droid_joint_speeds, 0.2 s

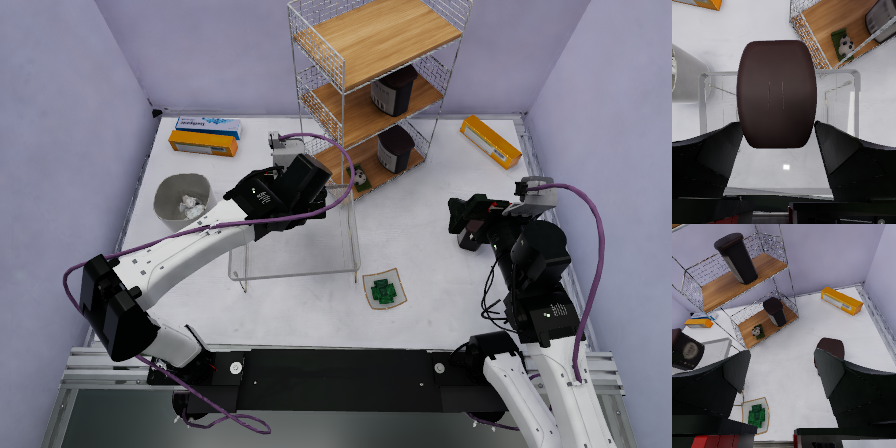R joints 9 30 40 -18 4 15, 254 -269 292, 99 10 -12, 6 -97 -24, 91. L joints -47 85 78 -46 -35 -38, 305 97 219, 75 6 -66, 5 -100 -3, 89. Camera -156 -10 940, 49 2 -87, 0 -100 -2

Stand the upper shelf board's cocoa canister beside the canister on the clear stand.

[-0.11, 0.62, 0.08, 0.62, -0.42, -0.16, 0.00, -0.22, -0.07, 0.22, -0.44, -0.13, -0.23, 0.02]
